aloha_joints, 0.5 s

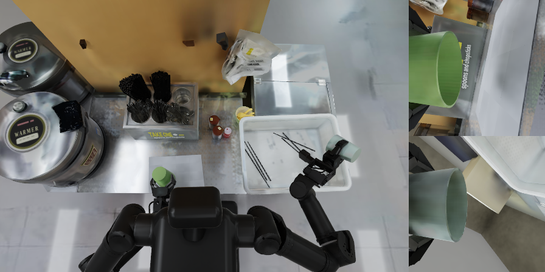R joints 47 -58 -20 -117 70 62 26, 341 -674 322, 62 -78 -6, 47 31 83, 88. L joints 47 35 -27 -117 -163 30 -37, 235 192 122, 98 2 -21, -6 98 -20, 91. Camera 69 -36 1334, 30 1 -95, 1 -100 -1
[0.818, 0.602, -0.468, -2.037, -2.852, 0.516, -0.637, 0.86, 0.822, -1.010, -0.348, -2.048, 1.215, 1.084, 0.449, 0.83]

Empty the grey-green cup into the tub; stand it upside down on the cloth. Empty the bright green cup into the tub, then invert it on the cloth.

[0.818, 0.603, -0.467, -2.038, -2.852, 0.516, -0.638, 0.60, 0.610, -1.020, -0.064, -2.111, 1.390, 0.890, 0.479, 0.60]
